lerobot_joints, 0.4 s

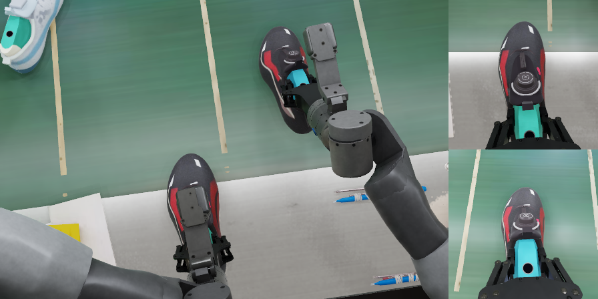R joints 17 21 -28 -95 58 53 -41, 536 -150 94, 66 7 -75, 10 -99 0, 32. L joints -86 18 125 -128 -135 -39 78, 279 56 100, 48 3 -88, 7 -100 1, 36. Camera 183 31 1032, 26 -3 -97, -13 -99 0
{"right_j1.pos": 17.2, "right_j2.pos": 21.1, "right_j3.pos": -28.3, "right_j4.pos": -95.1, "right_j5.pos": 57.9, "right_j6.pos": 52.6, "right_j7.pos": -41.3, "right_grip.pos": 44, "left_j1.pos": -86.2, "left_j2.pos": 18.0, "left_j3.pos": 125.0, "left_j4.pos": -128.1, "left_j5.pos": -135.1, "left_j6.pos": -38.7, "left_j7.pos": 78.1, "left_grip.pos": 49}

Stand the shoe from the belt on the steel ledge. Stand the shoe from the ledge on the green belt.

{"right_j1.pos": 16.2, "right_j2.pos": 21.8, "right_j3.pos": -30.1, "right_j4.pos": -93.7, "right_j5.pos": 55.9, "right_j6.pos": 49.7, "right_j7.pos": -39.6, "right_grip.pos": 0, "left_j1.pos": -86.9, "left_j2.pos": 13.7, "left_j3.pos": 129.5, "left_j4.pos": -127.5, "left_j5.pos": -135.2, "left_j6.pos": -43.8, "left_j7.pos": 76.7, "left_grip.pos": 0}
